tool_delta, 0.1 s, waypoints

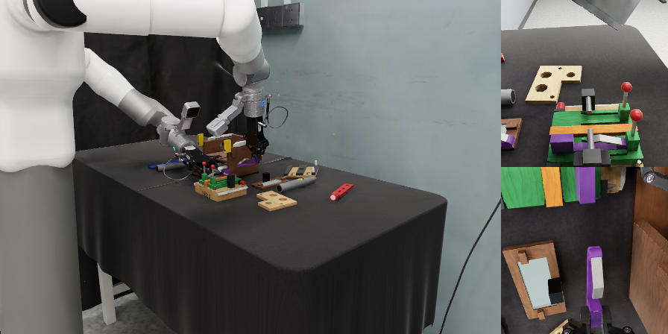R 16 284 1173, 4 96 27, -60 -19 78, 10. L -109 313 1108, 59 31 -74, -78 0 -62, 16. Camera 360, 0 26 97, 100 1 0

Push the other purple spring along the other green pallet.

R532466488501502497490 L500500500501501500484
